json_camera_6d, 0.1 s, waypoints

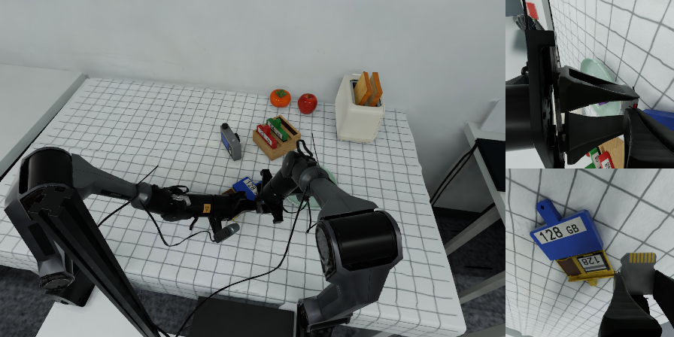R 23 103 789, -36 48 80, 22 88 -43, 31. L -1 103 782, 84 7 54, -51 46 73, 0. Camera 766, 1 -62 -78
{"right": {"position": [0.023, 0.103, 0.789], "rotation": [0.905, -0.022, 0.424, 0.221, 0.877, -0.427], "gripper": 0.031}, "left": {"position": [-0.001, 0.103, 0.782], "rotation": [0.196, 0.882, -0.428, -0.508, 0.465, 0.725], "gripper": 0.000}}

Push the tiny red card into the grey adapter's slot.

{"right": {"position": [0.032, 0.105, 0.797], "rotation": [0.905, -0.007, 0.425, 0.212, 0.874, -0.438], "gripper": 0.000}, "left": {"position": [-0.002, 0.106, 0.785], "rotation": [0.198, 0.881, -0.430, -0.525, 0.466, 0.712], "gripper": 0.000}}
